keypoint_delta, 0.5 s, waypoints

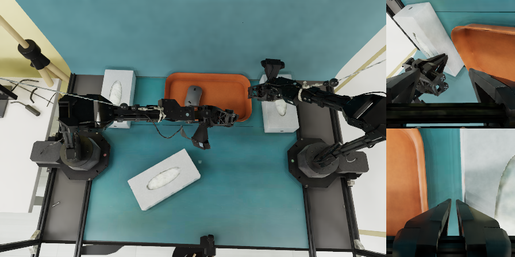R 297 959 472, 0 96 26, 100 1 -3, 5. L 138 879 352, 72 66 23, -68 60 43, 65. Camera 1021, 0 95 33, 100 0 0

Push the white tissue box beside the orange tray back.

R507510498492502495520501494 L500500500503497498497503502
